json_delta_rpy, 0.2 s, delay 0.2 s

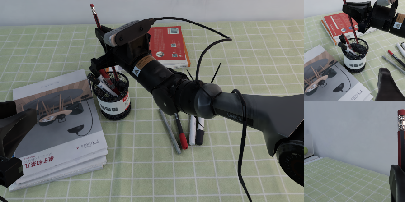R 483 159 217, 73 68 7, 69 -72 -6, 6. L 200 209 307, 83 -35 -42, -39 -92 0, 26. Camera 21 32 558, 62 3 -78, 2 -100 -3

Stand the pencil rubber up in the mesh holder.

{"right": {"position": {"x": -4.5, "y": -2.8, "z": -15.9}, "grip": 0.02}, "left": {"grip": 0.27}}
